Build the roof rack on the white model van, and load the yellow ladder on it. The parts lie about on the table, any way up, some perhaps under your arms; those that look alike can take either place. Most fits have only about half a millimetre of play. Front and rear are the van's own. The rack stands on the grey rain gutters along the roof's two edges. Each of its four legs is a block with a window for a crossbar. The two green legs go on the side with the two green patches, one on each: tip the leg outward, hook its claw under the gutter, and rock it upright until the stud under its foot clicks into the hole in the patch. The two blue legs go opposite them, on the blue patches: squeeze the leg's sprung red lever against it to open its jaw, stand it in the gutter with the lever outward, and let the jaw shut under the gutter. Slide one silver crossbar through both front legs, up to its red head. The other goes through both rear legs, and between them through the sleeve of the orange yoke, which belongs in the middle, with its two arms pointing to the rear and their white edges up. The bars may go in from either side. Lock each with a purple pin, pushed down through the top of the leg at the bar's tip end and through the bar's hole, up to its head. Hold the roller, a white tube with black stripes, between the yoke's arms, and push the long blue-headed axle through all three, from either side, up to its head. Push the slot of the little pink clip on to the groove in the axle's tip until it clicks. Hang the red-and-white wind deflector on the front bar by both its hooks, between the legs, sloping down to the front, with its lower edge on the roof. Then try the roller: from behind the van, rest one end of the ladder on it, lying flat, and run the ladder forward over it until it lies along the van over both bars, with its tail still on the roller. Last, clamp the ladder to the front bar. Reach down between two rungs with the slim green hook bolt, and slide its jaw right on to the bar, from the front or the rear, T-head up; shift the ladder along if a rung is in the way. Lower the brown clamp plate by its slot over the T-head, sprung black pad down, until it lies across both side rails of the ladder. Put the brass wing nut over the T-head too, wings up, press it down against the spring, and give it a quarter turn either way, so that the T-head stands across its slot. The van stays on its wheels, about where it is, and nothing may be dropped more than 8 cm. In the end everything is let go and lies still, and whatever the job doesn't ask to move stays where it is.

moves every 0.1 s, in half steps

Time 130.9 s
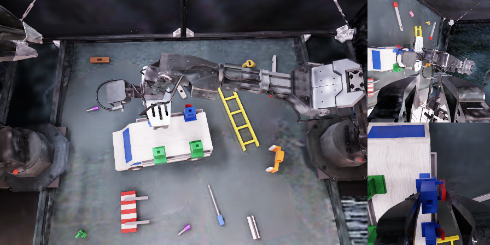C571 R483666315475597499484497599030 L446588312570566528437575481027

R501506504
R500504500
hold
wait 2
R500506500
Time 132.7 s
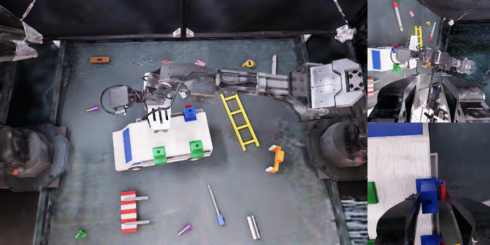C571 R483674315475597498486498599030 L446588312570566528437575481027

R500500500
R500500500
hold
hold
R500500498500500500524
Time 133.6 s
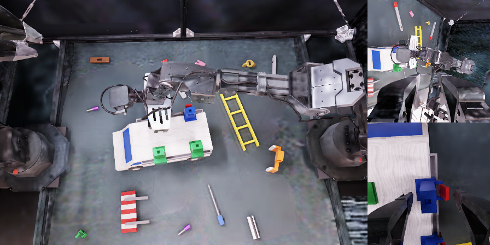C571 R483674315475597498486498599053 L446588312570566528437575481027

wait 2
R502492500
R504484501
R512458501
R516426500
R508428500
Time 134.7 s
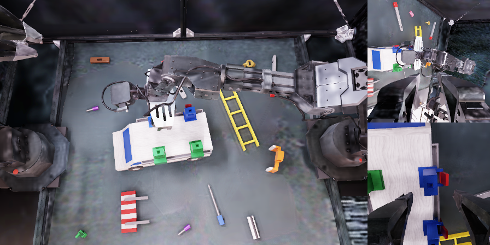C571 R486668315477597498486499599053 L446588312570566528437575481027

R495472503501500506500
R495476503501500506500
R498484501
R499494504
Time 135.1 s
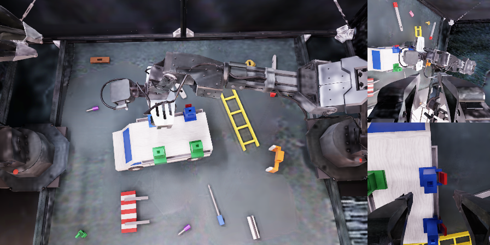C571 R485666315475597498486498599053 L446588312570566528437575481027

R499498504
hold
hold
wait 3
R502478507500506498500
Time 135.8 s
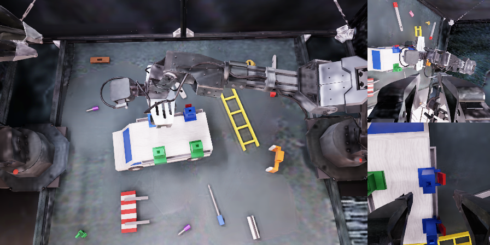C571 R485665315474597498486498599053 L446588312570566528437575481027

R505454514499510496500
R509462531497524495481
R513490548496538491481
R515518557495544488489
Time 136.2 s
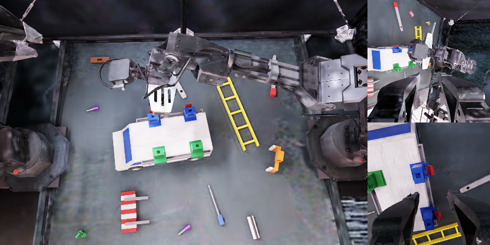C571 R487657321475597500502500600035 L446588312570566528437575481027

R514528559495544488500
R513536557495544486500
R513538557495544486500
R515544555495542486500
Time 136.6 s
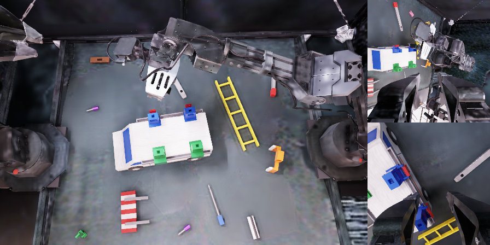C571 R489659331481598503529503596034 L446588312570566528437575481027

R515546557495542488500
R515550557495544488500
R515554557495544488500
R517560556493544488500
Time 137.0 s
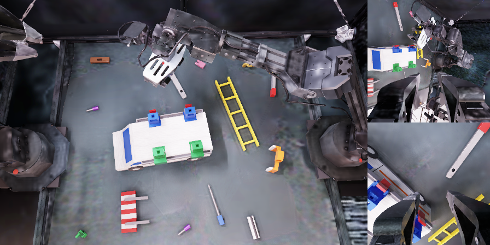C571 R492665341486599504554504584034 L446588312570566528437575481027

R517562556493544488500
R518566560495544486500
R517570558495542486500
R515574555495542488500
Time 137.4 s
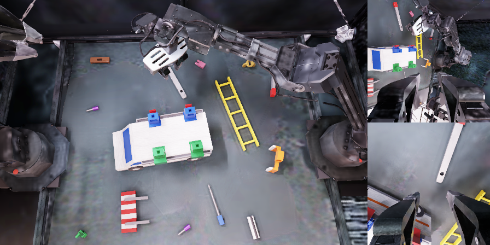C571 R494674351493600503575503566034 L446588312570566528437575481027

R515572549495540488500
R511554538496528491500
R508554525498518493500
R505552514498512493500
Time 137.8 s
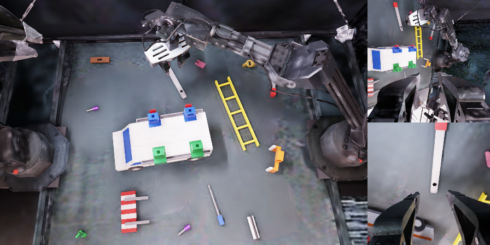C571 R495681357496600503585502553034 L446588312570566528437575481027

R507556506498508493500
R509554504498506493500
R509550504498506493500
R511548505498506491500
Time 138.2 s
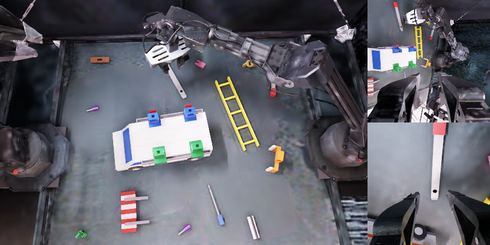C571 R495685359496600503587502550034 L446588312570566528437575481027

R512546503498506491500
R510544502498506493500
R512542503498506493500
R512544503498506491500
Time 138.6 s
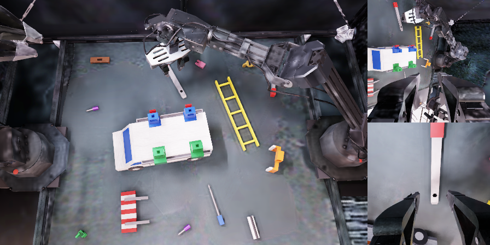C571 R495688359496600502588502547034 L446588312570566528437575481027

R512538501498504491500
R511532499498502493500
R511526499498500493500
R511526499498500493500
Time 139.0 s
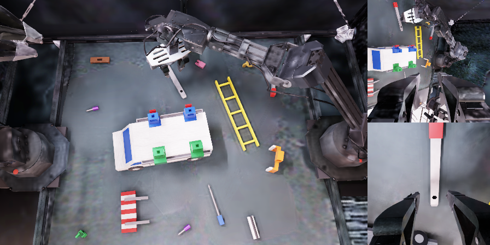C571 R495689360497600502588502547034 L446588312570566528437575481027

R510524500498502493500
R511524499498502493500
R507518498
R505510497
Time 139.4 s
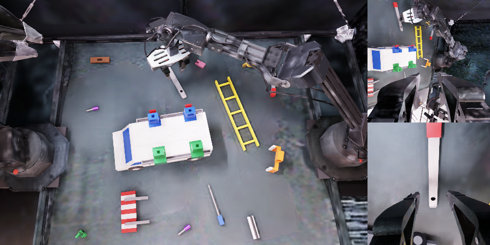C571 R496692359499600501588501547034 L446588312570566528437575481027

R504508499
R502504499
hold
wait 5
R500518502
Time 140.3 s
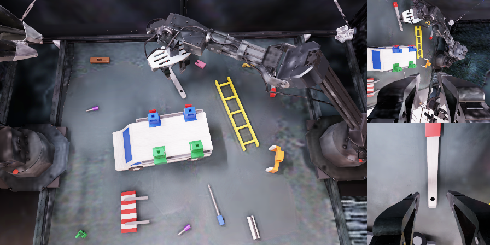C571 R497693359500600501589500546034 L446588312570566528437575481027

R500532502
R500540502
R499532504
R499524504
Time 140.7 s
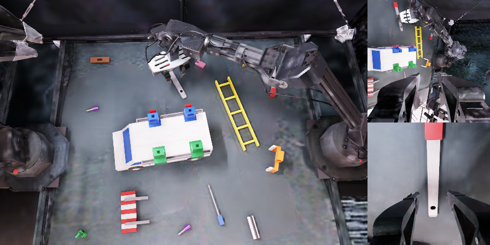C571 R497699359500600501589500546034 L446588312570566528437575481027

R499520504
R500518502
R500518502
R500518502
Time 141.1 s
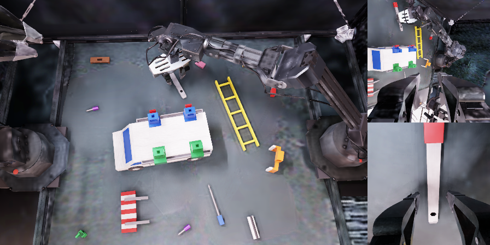C571 R497702360500600501589500546034 L446588312570566528437575481027

R498516501
R500512502
R500506500
hold
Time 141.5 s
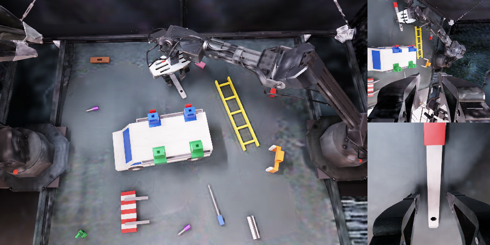C571 R497704359500600501589500546034 L446588312570566528437575481027

hold
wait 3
R499498504
hold
R500498502501500502465
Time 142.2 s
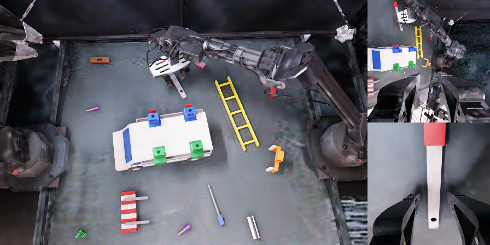C571 R497704360500600501589500546027 L446588312570566528437575481027

R500498500501500502465
R498496500500500500480
R499498498500500500485
R496496499500500500485
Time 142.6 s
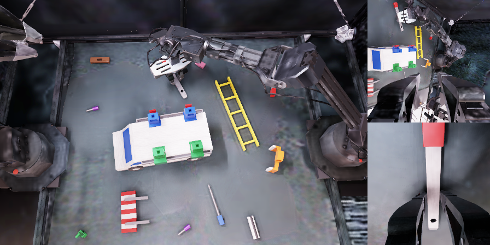C571 R497704360500600501589500546015 L446588312570566528437575481027

R496496499500500502485
R496498499
R496498501
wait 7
R498472500502500500490 L504478499503506497511
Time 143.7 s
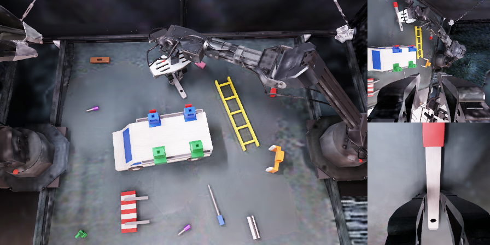C571 R497704360499600501589500546015 L446588312570566528437575482029

R499442498 L509456498506512493511
R489420487512500501490 L515464499511516490506
R479408476520500503490 L518482500513518489500
R469396468526500504490 L521494497514520487500
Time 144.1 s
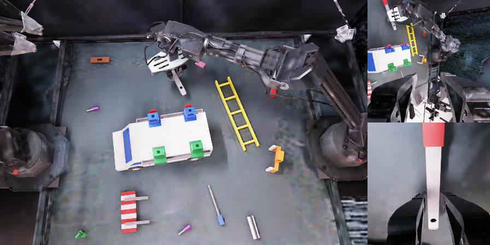C571 R496695359501600507589496544015 L449583312576560524439579494037

R475422469519498505490 L515502499509514490500
R479426468524500504490 L516506500511514490500
R478422466530502505490 L519508498513518489500
R477416461532500506490 L521510497513520489500
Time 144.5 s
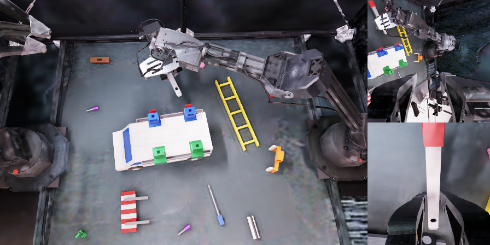C571 R493685353501598521590490543015 L452584312582553519444583507037

R474412448533498508490 L521508499514520487500
R478412447535502509490 L523510497514522485500
R483412453533502510490 L521508497514522485500
R488418450533502510490 L521508497512522486500
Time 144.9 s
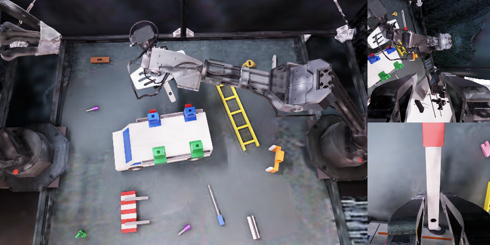C571 R488673345498592539591485539015 L456585311588545512453585523037

R492420449533502510490 L521506497512522484500
R496424450531502510490 L521506497512520484500
R501426447531502510490 L522506495512522484500
R505426446533504510490 L522506495514522485500
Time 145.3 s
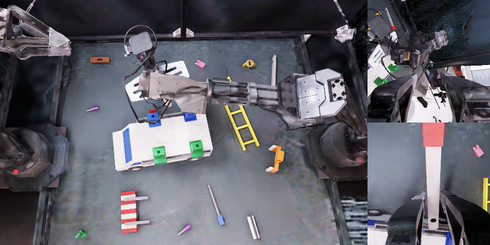C571 R487662336494583555593484535015 L459587311593537503465586537037

R507430446533502510490 L521506497512522486500
R510430445532500512490 L523508497512522486500
R514428444534500514490 L523508497512522484500
R515432448532500514490 L521506497512522484500
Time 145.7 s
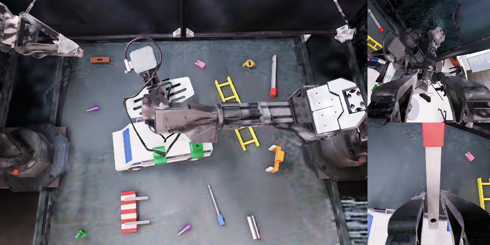C571 R488652326489571569594485531015 L463588310595529493478584550037

R518434445532500514490 L523506497512522484500
R520434443533498516490 L523506497512524486500
R519440447529498515490 L521506497510522486500
R522440446531496516490 L519508497512522486500
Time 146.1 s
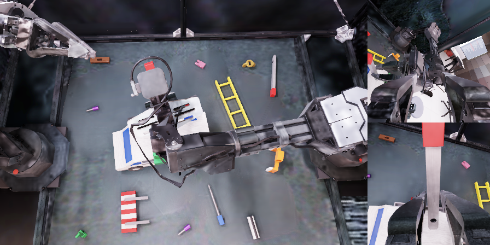C571 R490642316482557580595489529015 L467590310596523482492580560037

R526440445533494516490 L521506497514524485500
R523444448529494515490 L520504495512522486500
R524444444529492517490 L520504495510522486500
R526444443530492520490 L520506493512526484500
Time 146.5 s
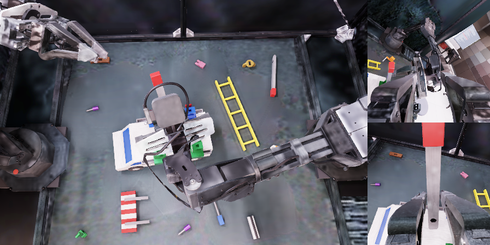C571 R493634307475542587595494531015 L471591310594518470507574567037

R525452448526492519490 L518506494512522486500
R524452444526488519490 L518504492512524484500
R526450443530486522490 L521502491514526483500
R525458450527488517490 L517500490512524486500
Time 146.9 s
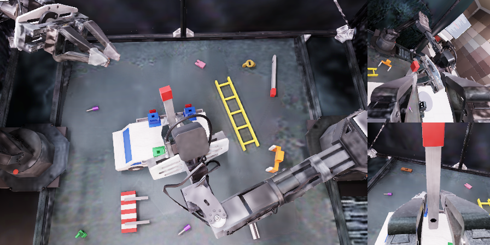C571 R496628299466527590594500535015 L474594310591514460520567571037

R520462451528484519490 L519496488514526483500
R517464457532482522490 L522492487519532480500
R513472472523486516490 L526494486522536477500
R508484483515492508490 L526494486522536477500
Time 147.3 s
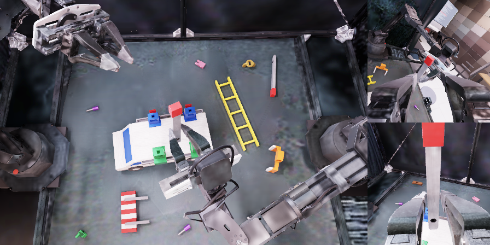C571 R499622291456509589590504544015 L479597309582512445541555573037

R505490495508496502490 L526494486522536477500
R504492499 L524492485522536477500
R504494499 L524492485522536477500
R504494499 L524492485523536475500
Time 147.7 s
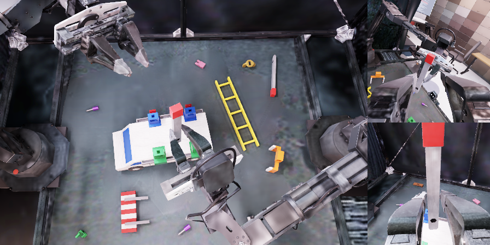C571 R499622291455508589589504544015 L485599309570511430562539568037

R502496499 L524492487523536475500
L524494487524536477500
L524494485524536477500
L522494485524538477500
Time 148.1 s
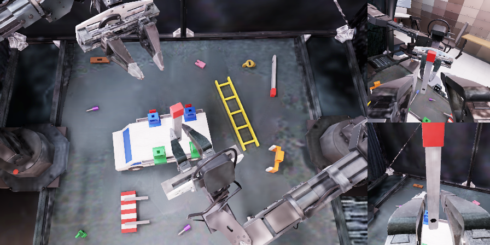C571 R499621291455507589589504545015 L490601308555515418579521557037

L520492478519530480500
L515490473512518484500
L510486469507512487500
L507484473506510491500
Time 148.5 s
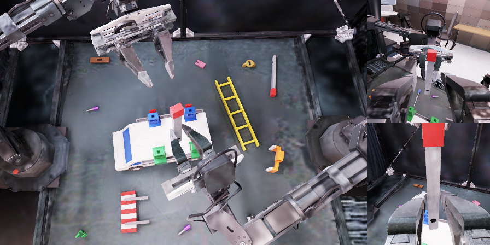C571 R499621291455507589589504545016 L494603305547517413586513549037

L503484478504508491500
L503484480504506491500
L500482482504504493500
L500480482504504493500
